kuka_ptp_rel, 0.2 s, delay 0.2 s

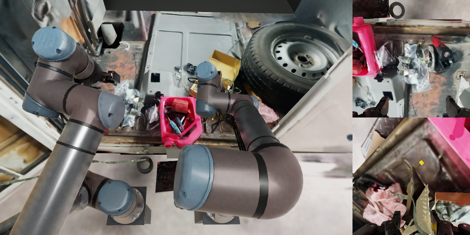R joints 82 -96 127 -138 -113 28, 455 -243 161, 21 -43 -88, 64 74 -21, 49. L joints 72 -126 113 -101 -82 -15, 370 268 385, 45 0 -89, 1 100 0, 87. Camera -118 11 930, 53 -2 -85, -1 -100 2

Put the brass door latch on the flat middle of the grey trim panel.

R: PTP_REL {A1 0.06, A2 -0.46, A3 -1.14, A4 1.62, A5 -0.02, A6 0.06}
R: GRIP(9.8)
